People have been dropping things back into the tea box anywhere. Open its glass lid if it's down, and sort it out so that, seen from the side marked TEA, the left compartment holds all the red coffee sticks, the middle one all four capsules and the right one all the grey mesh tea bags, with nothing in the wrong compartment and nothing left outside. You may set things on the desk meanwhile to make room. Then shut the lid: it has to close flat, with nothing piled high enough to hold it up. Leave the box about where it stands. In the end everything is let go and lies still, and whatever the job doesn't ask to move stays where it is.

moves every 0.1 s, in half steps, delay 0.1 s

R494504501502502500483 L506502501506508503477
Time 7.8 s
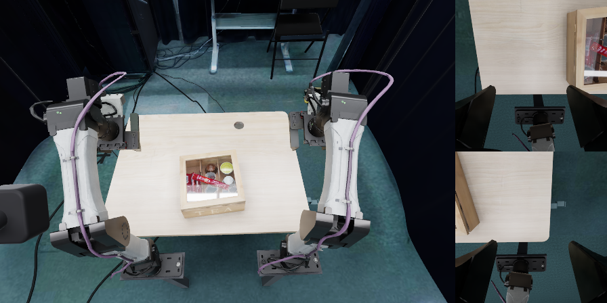C556 R563648353501590544600500500087 L424645352499588547600499503087

R486508505504502500483 L510504501511516507477
R464520503508504501489 L527510488521534514485
R442524499514504499500 L542506478532548521500
R415530490520504500500 L566510460542568528500
R401534489524504500500 L577514453549582531500
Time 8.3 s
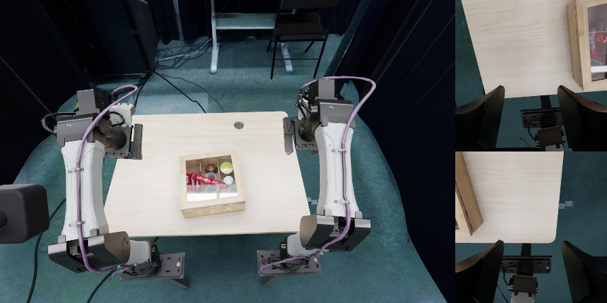C556 R554655352499591542600500502071 L430652346502586552599507485065

R390542492526506502500 L583526449551590533500
R388550496526508502500 L585530449553592533500
R386552500526510504500 L589532452553594535500
R383550502526510506500 L589532452553594533500
R387552504527508508500 L582534455553592533500
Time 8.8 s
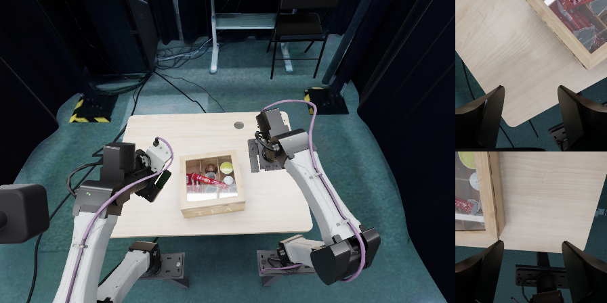C556 R528670346496588548599499511071 L448664330525572565569534436065

R389554504527508508500 L574536456551588533500
R419560507525506508477 L559540469548578528500
R445560511523506508477 L544542480542568522500
R477552514516508505486 L516530497535544513500
R493536511512506503500 L508518505527530508500
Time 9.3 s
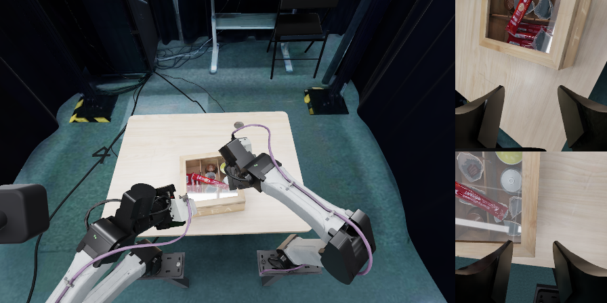C556 R513686342494585553599498515048 L458677321546564561523558422065

R493508513512506505500 L509498509520520502500
R495498512512504505500 L515488507514516497500
R497492510510504503500 L518482506512512495500
R499492508508504503500 L516484503510510495500
R499490506508504503500 L514486503509508495500
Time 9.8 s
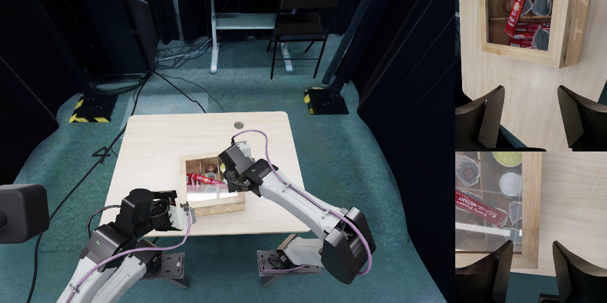C556 R512689343493583555599499514048 L458679321547563562518562424065

R502490504506504501500 L512486503509508495500
R502492502506502501500 L510488503507506495500
R502494502 L508492501504504496500
R502494500 L504496500
hold
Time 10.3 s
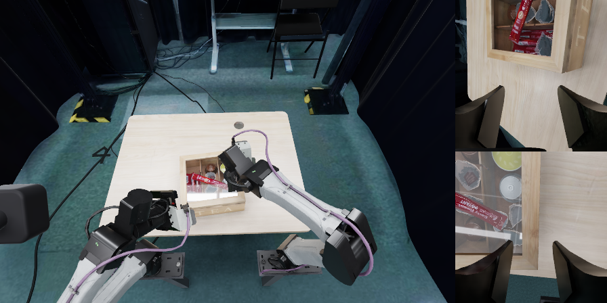C556 R512687344493582557599499513048 L459677322551560562516565425065

hold
hold
hold
R496508502500500502494
R494512503502500502494
R492524503502500502495
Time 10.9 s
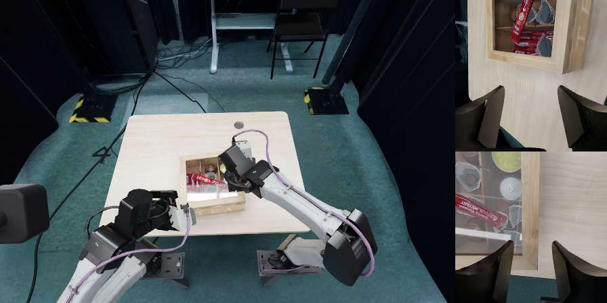C556 R512688344493581558599499513043 L460677322551559562516565425065

R490530503
R492532503
R494528503
R496526504500500500500
R496526504
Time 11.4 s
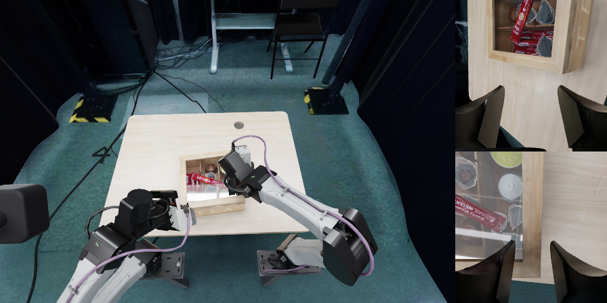C556 R512694343493581558599500513042 L460677322551559562516565426065

R496518504498500500494
R498514504498500498494
R498510504498500498488
R498510504498500498488
R498510502496500498488
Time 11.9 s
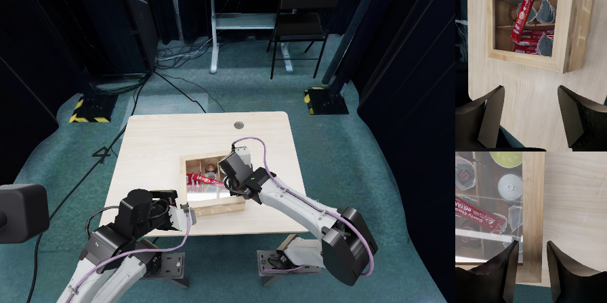C556 R512695343492581559599500513028 L459677322550559563516565426065

R498510502496500498488
R498510500496498498488
R498508500496498500488
R498508500496498500494
R498506500498498500494
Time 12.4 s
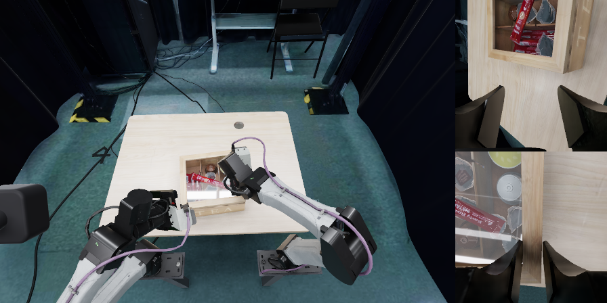C556 R512695343493581558599499512024 L459677322550559563517565426065

R503502490488498495494
R510500479479496492504
R514480475467496489500
R521462470457496488500
R516442479455496490500
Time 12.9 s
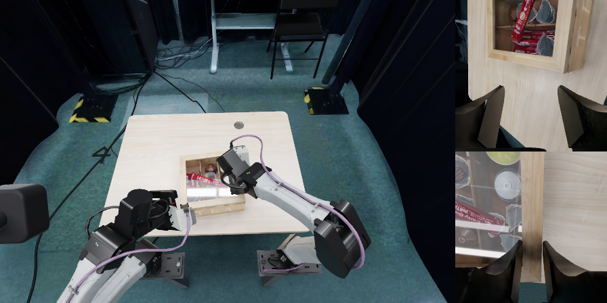C556 R512695344497587549599497512024 L459677322550559563517565426065

R511430487458496494500
R502436504472498499500
R492442519488498505500
R493456515497498506500
R495464512503498506500
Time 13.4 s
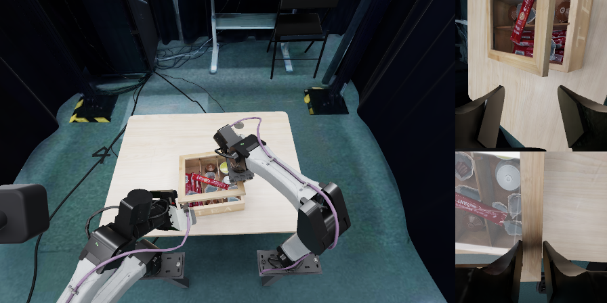C556 R511687346499594533599497514024 L459677322550559563517565426065

R495468508505500507500
R495470506505500507500
R495470506505500507500
R495470506505500507500
R495472506505500507500
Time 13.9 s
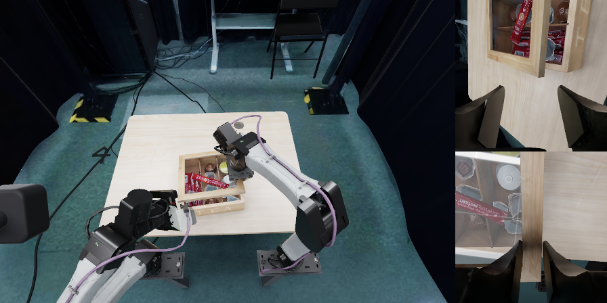C556 R511686347498594533599497514024 L459677322550559563517565426065

R496478504503500506500
R498486502
R498488500
R498492500
R498492500
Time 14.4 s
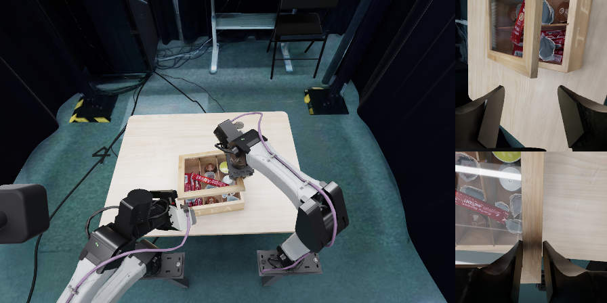C556 R511684347497594534599498514024 L459677322550559563517565426065

R500492500
R500494500
R500496500
hold
hold
hold
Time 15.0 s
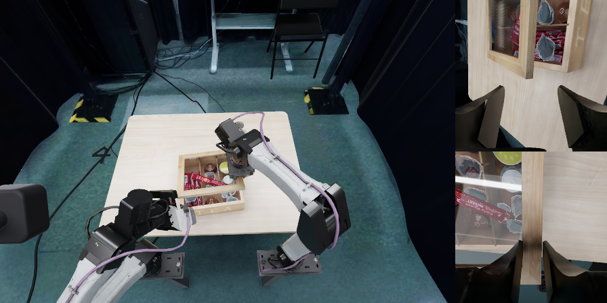C556 R511683348496594535599499513024 L459677322550559563517565426065

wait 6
L505500509502500498500
L511498517504500498500
L521502534506500497500
L534502551507500495500
L544508564507500495500
L550508571507500495500
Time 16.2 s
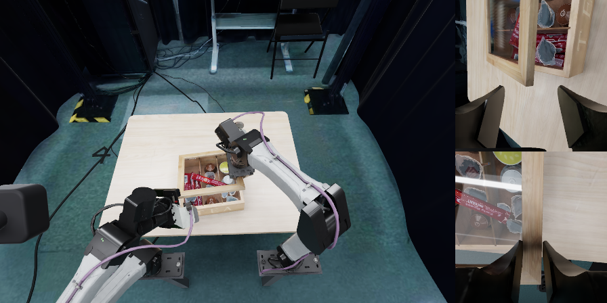C556 R511683348496594535599499513024 L462680326550561562515564425065

L550508569509500495500
L546506568509498493500
R500502498500500498527 L537506554509498495494
R500502498500500498527 L527506539507498495494
R502502500500500498519 L518498524507498495488
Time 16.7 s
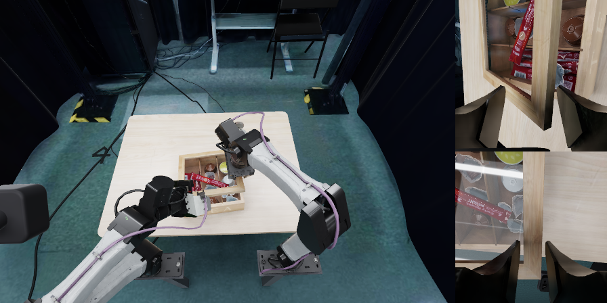C556 R511683347495594535599500514049 L469687333550564558513561422060

L514482525511498491488
R506494497498500496500 L514474527513498491488
R512488495495500493500 L514474527513498491492
R528470499493500493500 L514470521507500489491
R544460498491498491500 L515466517501500486494
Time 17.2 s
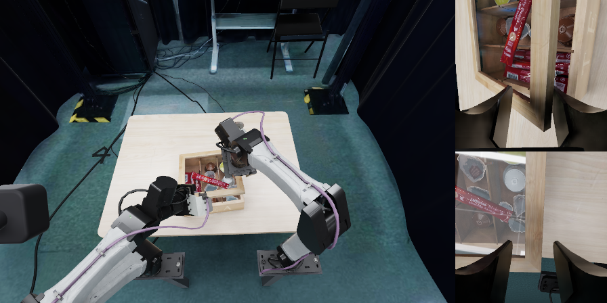C556 R510680349494593537599501514050 L469688333550565558513560421043

R579460497491500491500 L512444521490498479494
R603464493489500491500 L512416525482494474500
R624454485491500491537 L510380545479492464500
R628438481492498495537 L511364553476492458500
R625426477494496497523 L510368569474492455500
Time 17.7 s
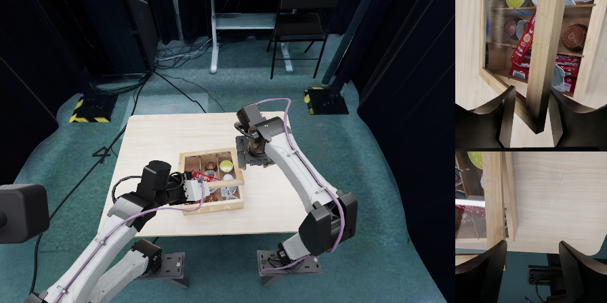C556 R529670353498593537600499506086 L468675340554564555527548417038

R619424473494496497500 L507380575470492455500
R611428470494496497500 L504400585468494455500
R605432471494496499500 L500414590466494453500
R593440476494496499500 L497430598464492453500
R578452481494496501500 L495440602464492451500
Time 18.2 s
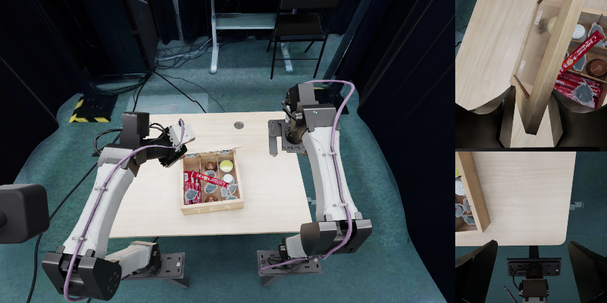C556 R554652353501589545600499498086 L465655363562559552546526415038

R553476495492494501500 L494458610464492449500
R537494507492494501500 L490470614464490449500
R517508508490492501500 L490488610464492451505
R506512503490494501500 L489500603466492453505
R500514496490494501500 L495510578470494457529
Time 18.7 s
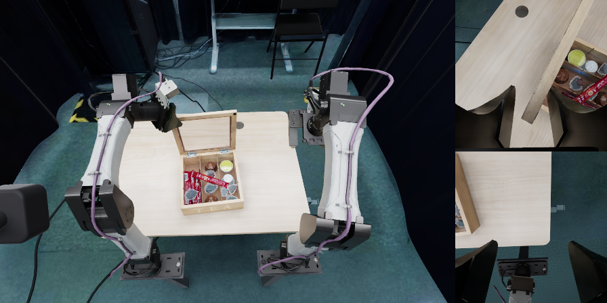C556 R562646354502588548600498498086 L460652391570551550558499419042

R500514496490496503500 L497512558473496461526
R500514496490496503500 L500510544477498466517
R500514496490496503500 L498508546479500468500
R500514496490498501500 L484506527482502474500
R500510498494498501500 L469506507484506478500
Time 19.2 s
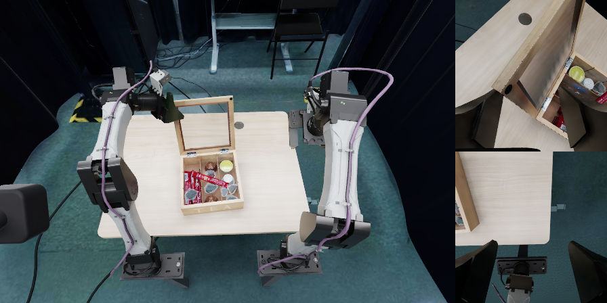C556 R562647354501589545600499500086 L457657403575546548562479424068

R500504498 L447502481484506482500
L432500472485506485500
L438500480493508487500
L450502494501508490500
L480504494501510490500
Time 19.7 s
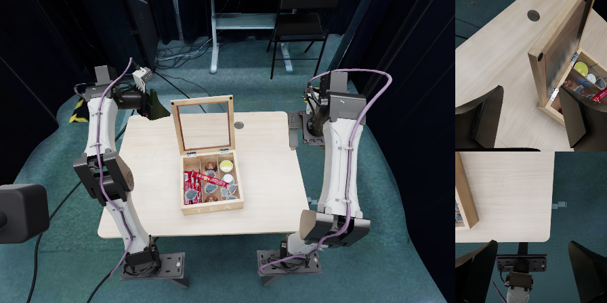C556 R562647353500590544600500500086 L443656403574545549563475427068

L501504492499510490500
L509502491497510490500
L509502491497510490500
L509502491497508490500
L509504491495508490500
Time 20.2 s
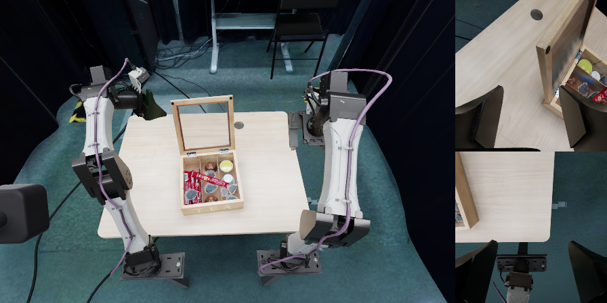C556 R562647353500590544600500500086 L442656403575544548562476425068

L507504493495506490500
L503504494497504494500
L500500496
L498496498
L498496500
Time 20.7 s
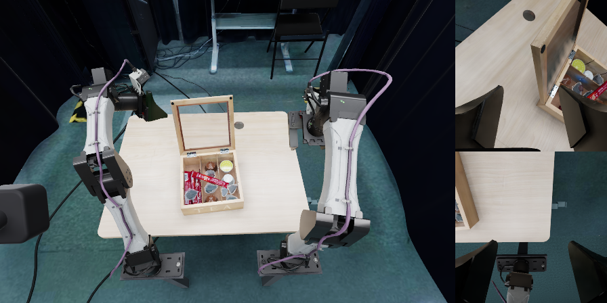C556 R562647353500590544600500500086 L443657402579542545559472424068

hold
hold
hold
hold
L496502500498492502476
L494504497496482504476
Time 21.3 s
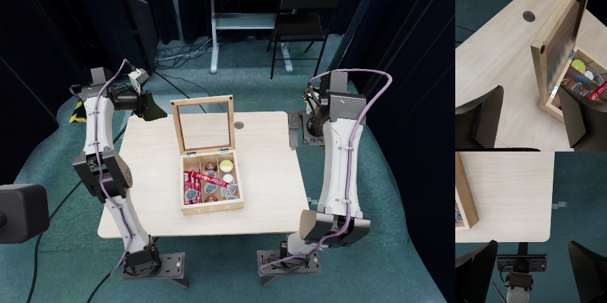C556 R562647353500590544600500500086 L443656402579542546559473424059

L492512477486464505485
L492508459481448508500
L492496431477426512500
L493492419476412516500
L498504407469402515500
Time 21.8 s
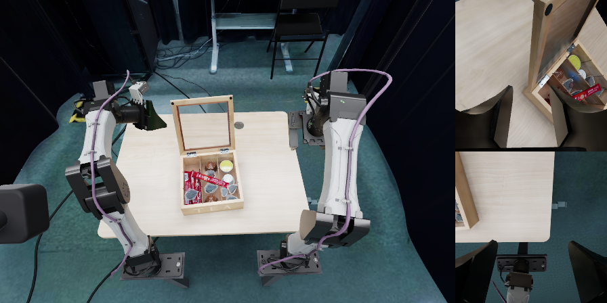C556 R562647353500590544600500500086 L443664388563555555577461450044

L500516408465396515500
L504534412461390515500
L506548412456386516500
L514556415456384520500
L516562413454382524500
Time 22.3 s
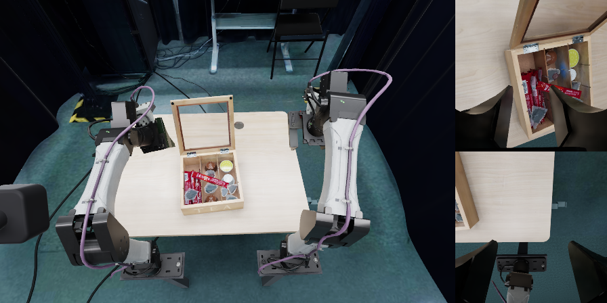C556 R562647353500590544600500500086 L452669368525576560593464506044

L527566418453382526500
L533566425455382528500
L542562439457380528500
L548550452463380529500
L555540465471382528500
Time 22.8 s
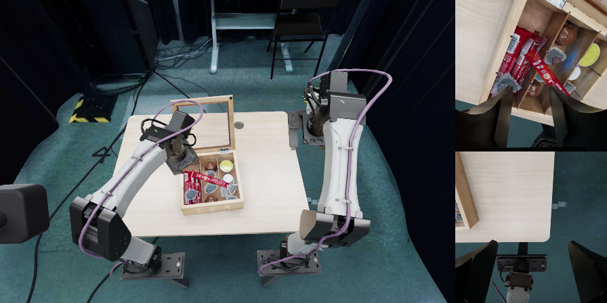C556 R562647353500590544600500500086 L470682354488594531576488564044

L557536471476386524500
L545542490488410519500
L534546501499434514500
L510540499503460512500
L496532496505478510500
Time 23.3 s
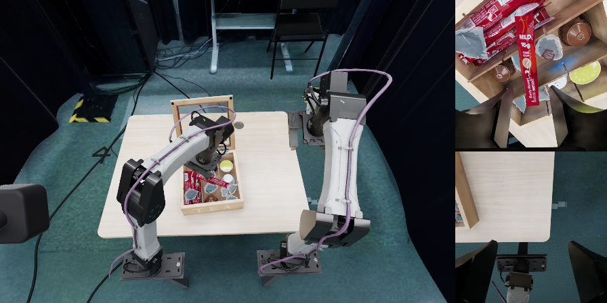C556 R562647353500590544600500500086 L484692353473596510540502592044

L490518497505488510500
L488514495505494510500
L488514495505496510500
L486514495503496510500
L486514495503496510500
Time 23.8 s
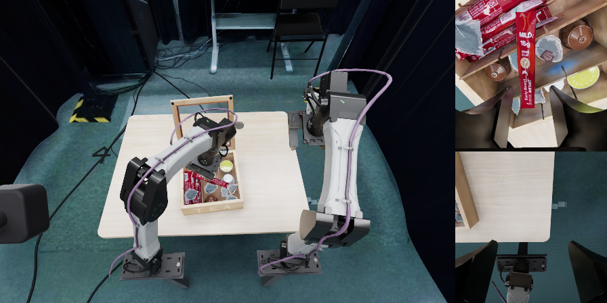C556 R562647353500590544600500500086 L485692354472596509536501593044

L486512495503496510500
L488510497505498510500
L490504501505500509500
L491500505505500507500
L493496505
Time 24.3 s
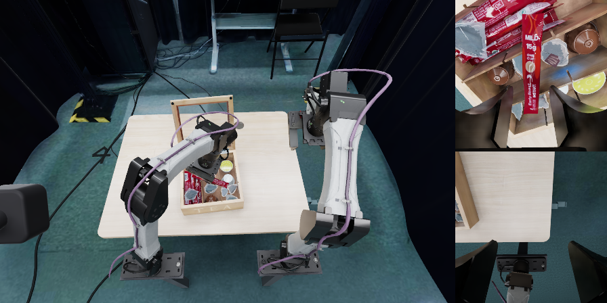C556 R562647353500590544600500500086 L484694353468594510535502594044

L496496504
L498498500
L498498500
hold
hold
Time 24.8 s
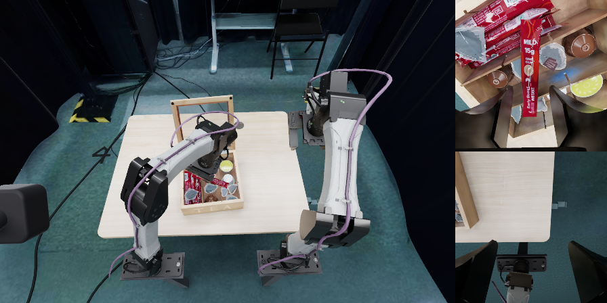C556 R562647353500590544600500500086 L483694353467594511535502594044

L498504500500500498494
L496510502500500496494
L498518502
L502522504
L502520502
L500520502500500498500
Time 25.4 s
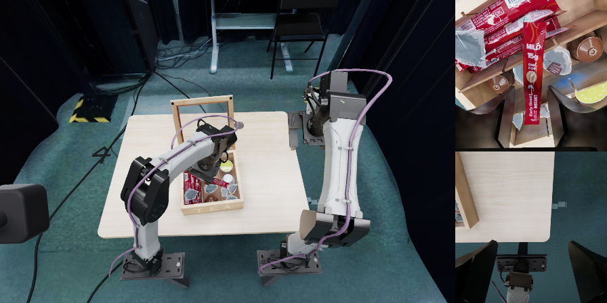C556 R562647353500590544600500500086 L482699352467594510535503594039

L500510502
L502502504
hold
hold
hold
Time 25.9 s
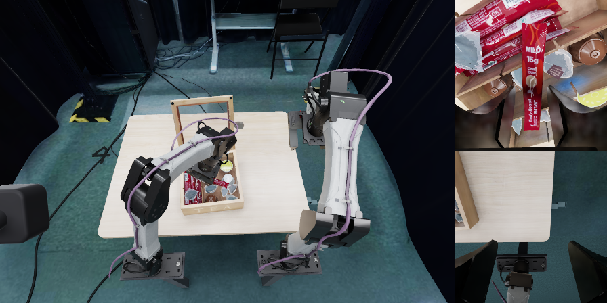C556 R562647353500590544600500500086 L482700352467594510535502594039

L498500500500500498494
L498500500500500498494
L500498500500500498489
L502494502500500498489
L502494500500500498489
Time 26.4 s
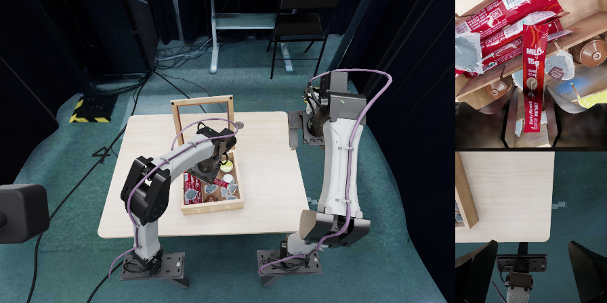C556 R562647353500590544600500500086 L482701352467594510535502594026

L502494500500500498489
L502494500500502498489
L502494500500502498490
L502494500500502498491
L502494500500500498494
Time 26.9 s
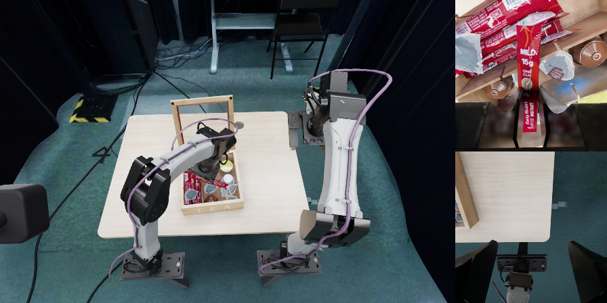C556 R562647353500590544600500500086 L482701352467594510535502594016

L502494500500500498495
L498488496498500500504
L495482490496500502500
L491468487494500503500
L489456483493500505500
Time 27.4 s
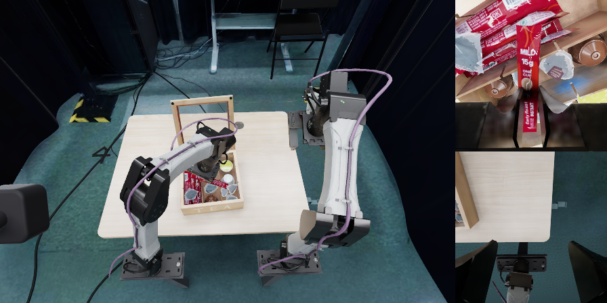C556 R562647353500590544600500500086 L482700352467594510535502594016

L495456491498500502500
L502464500500500500500
L500478500
L498488496
L495496491
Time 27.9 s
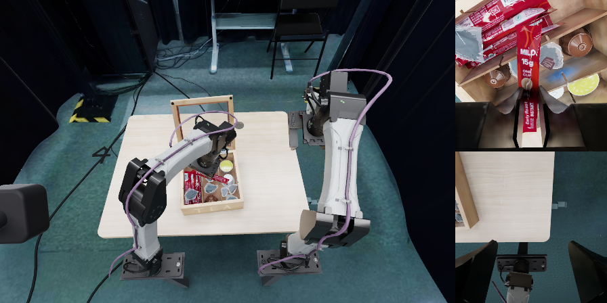C556 R562647353500590544600500500086 L483694354469594512535499594016

L495498490496500504500
L495498491
L495498491
L495498491
L498498496
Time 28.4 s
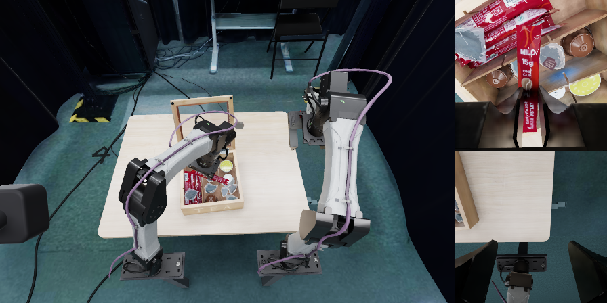C556 R562647353500590544600500500086 L482694353468594511535501594016

hold
hold
hold
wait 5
L501504508502510500500
L503504516504520498500
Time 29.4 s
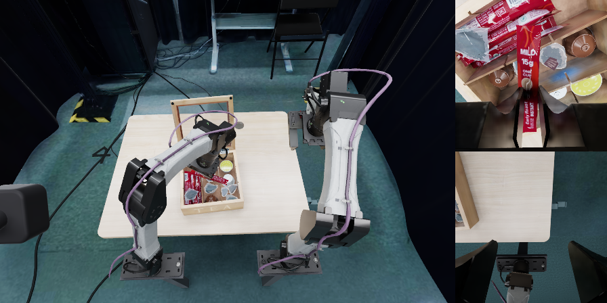C556 R562647353500590544600500500086 L482693353468594511535501594016

L496502524504540498500
L489502533506556497500
L476502540508576497500
L466498545508590497500
L465494549510602497500
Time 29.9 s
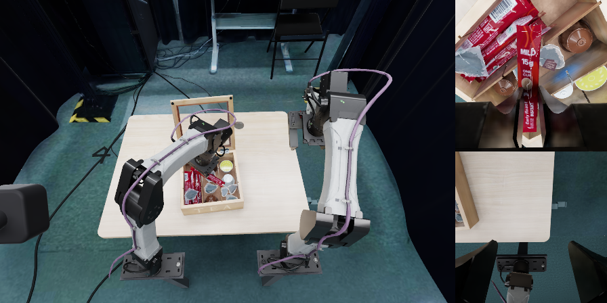C556 R562647353500590544600500500086 L479694355473595518562503578016

L467494549510610497500
L474500544510606499500
L480502540510600499500
L487510537510576497500
L491516535512554495500
